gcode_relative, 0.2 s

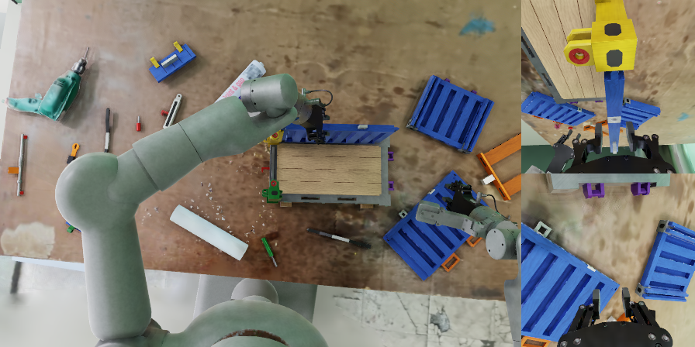R 410 -421 114, 42 14 -90, 90 8 43, 28. L 504 -73 224, 6 -49 -87, 99 14 -1, 30. Camera 265 32 1150, 12 2 -99, 16 -99 0

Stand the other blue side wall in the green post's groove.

T1 G91 G1 X-12.7 Y-12.6 Z-6.6 A0.4 B4.2 C-6.2 S26.8
T2 G91 G1 X-0.2 Y-0.1 Z1.4 A0.0 B-0.1 C-0.1 S31.6
